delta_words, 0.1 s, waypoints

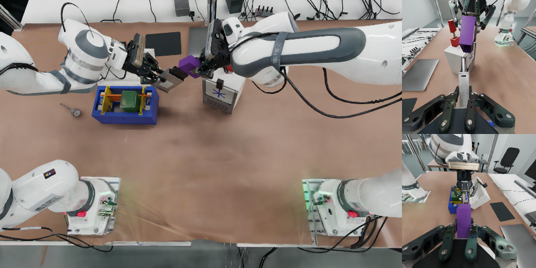R -36 620 466, -74 66 15, 13 -8 99, 31. L -176 702 481, 72 69 0, 0 0 -100, 25. Camera 933, -2 95 31, 100 2 0

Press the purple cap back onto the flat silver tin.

R left 4 down 7 away 5 tipnear 1 close 31 L near 1 tipnear 1 close 25
